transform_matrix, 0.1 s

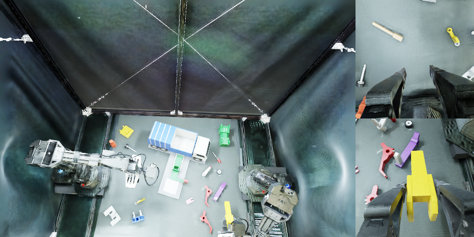R -195 -278 121, 79 -2 -61, -3 -100 0, 38. L -4 191 159, -1 -12 -99, -100 8 0, 36. Camera -218 11 1257, 44 -2 -90, 3 -100 3
right matrix: 0.610 -0.027 0.792 -0.195 -0.020 -1.000 -0.020 -0.278 0.792 -0.004 -0.610 0.121; gripper: 0.038
left matrix: -0.077 -0.997 -0.007 -0.004 -0.990 0.077 -0.120 0.191 0.120 -0.003 -0.993 0.159; gripper: 0.036

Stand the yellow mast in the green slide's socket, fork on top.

right matrix: 0.736 -0.056 0.674 -0.160 -0.060 -0.998 -0.017 -0.242 0.674 -0.028 -0.738 0.159; gripper: 0.000
left matrix: -0.076 -0.997 -0.008 -0.004 -0.990 0.076 -0.120 0.191 0.120 -0.001 -0.993 0.160; gripper: 0.035
